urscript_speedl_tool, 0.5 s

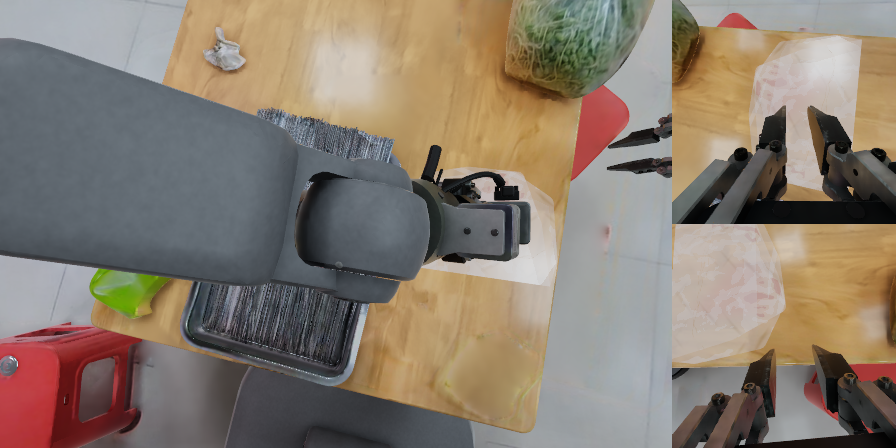R 383 572 190, -53 85 8, 14 -1 99, 32. L 171 520 94, 57 80 19, -1 23 -97, 19. Camera 690, -5 99 16, 100 5 0

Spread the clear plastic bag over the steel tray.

speedl(in_tool([-0.011, 0.001, -0.005, -0.01, 0.00, 0.01]), a=5) # right
rq_move(152) # right
speedl(in_tool([-0.077, -0.095, 0.157, -0.19, -0.22, -0.30]), a=5) # left
rq_move(199) # left
